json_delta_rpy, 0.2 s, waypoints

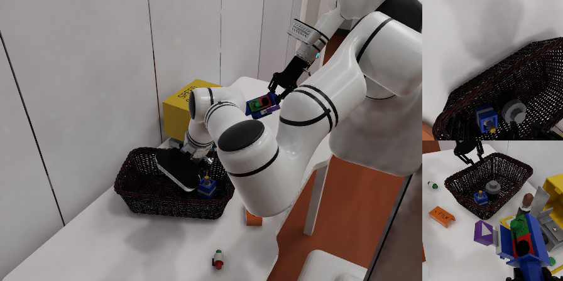R 291 -153 186, 34 55 -77, 90 -44 9, 28. L 361 201 142, 42 -35 -84, 90 0 44, 23. Camera -50 783 731, 42 -70 -58, -86 -51 0

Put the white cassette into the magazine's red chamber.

{"right": {"position": {"x": 0.0, "y": 0.1, "z": 0.1}, "grip": 0.00}, "left": {"position": {"x": -11.1, "y": 14.8, "z": -0.5}, "rotation": {"roll": 3.8, "pitch": -4.7, "yaw": -7.6}, "grip": 0.36}}
